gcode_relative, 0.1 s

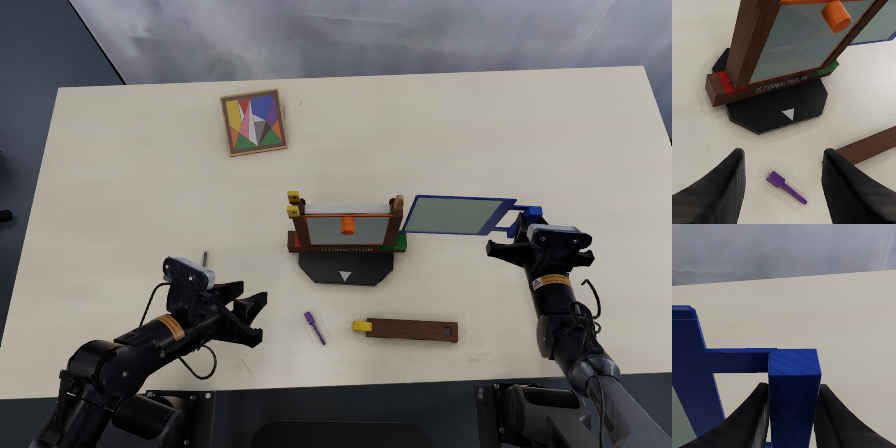R 296 -324 168, 91 -9 -39, -12 -99 -4, 23. L 172 140 221, 53 -56 -64, -47 -82 33, 39. Camera 7 6 907, 37 0 -93, -3 -100 -1

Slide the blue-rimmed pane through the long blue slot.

T1 G91 G1 X1.0 Y-0.4 Z-0.1 A0.1 B-0.1 C-0.2 S0.0
T2 G91 G1 X0.0 Y0.0 Z0.0 A0.0 B0.0 C0.0 S39.9
